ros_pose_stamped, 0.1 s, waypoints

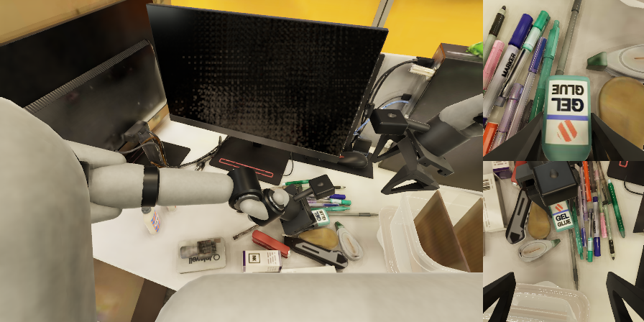R 363 -212 192, 5 43 -90, 99 -12 0, 78. L 370 -112 16, 14 -69 -70, -98 -20 0, 41. Base. Camera 61 60 538, 69 0 -72, 0 -100 0
right_pose: {position: {x: 0.3630, y: -0.2122, z: 0.1917}, orientation: {x: -0.731, y: -0.646, z: -0.166, w: 0.146}}
right_gripper: {position: 0.0783}
left_pose: {position: {x: 0.3703, y: -0.1117, z: 0.0157}, orientation: {x: 0.714, y: -0.585, z: 0.299, w: 0.242}}
left_gripper: {position: 0.0411}
base: {forward: 0.0000, left: 0.0000, turn_left: 0.000}

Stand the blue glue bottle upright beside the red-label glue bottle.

right_pose: {position: {x: 0.3635, y: -0.2120, z: 0.1918}, orientation: {x: -0.732, y: -0.644, z: -0.173, w: 0.143}}
right_gripper: {position: 0.0785}
left_pose: {position: {x: 0.3640, y: -0.1103, z: 0.0333}, orientation: {x: 0.712, y: -0.588, z: 0.299, w: 0.242}}
left_gripper: {position: 0.0340}
base: {forward: 0.0000, left: 0.0000, turn_left: -0.001}
